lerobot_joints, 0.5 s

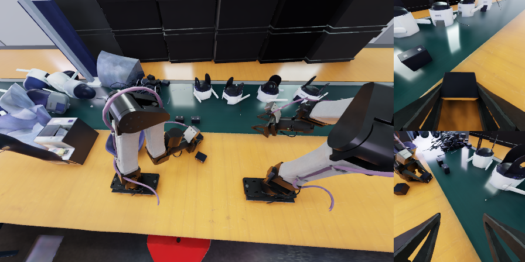R joints -28 88 42 -39 -59 -84, 279 -267 115, 45 73 -51, 85 -52 0, 72. L joints -47 117 12 78 -1 0, 238 26 18, 61 -65 -46, -73 -69 0, 52. Camera -93 -5 594, 54 5 -84, 5 -100 -3
{"right_j1.pos": -28.3, "right_j2.pos": 88.4, "right_j3.pos": 42.1, "right_j4.pos": -38.5, "right_j5.pos": -59.1, "right_j6.pos": -83.7, "right_grip.pos": 81, "left_j1.pos": -47.3, "left_j2.pos": 117.0, "left_j3.pos": 11.7, "left_j4.pos": 78.1, "left_j5.pos": -0.6, "left_j6.pos": -0.1, "left_grip.pos": 58}

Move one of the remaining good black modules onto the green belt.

{"right_j1.pos": -28.3, "right_j2.pos": 88.4, "right_j3.pos": 42.1, "right_j4.pos": -38.5, "right_j5.pos": -59.1, "right_j6.pos": -83.7, "right_grip.pos": 81, "left_j1.pos": -47.3, "left_j2.pos": 117.2, "left_j3.pos": 11.7, "left_j4.pos": 78.3, "left_j5.pos": -0.6, "left_j6.pos": -0.1, "left_grip.pos": 79}
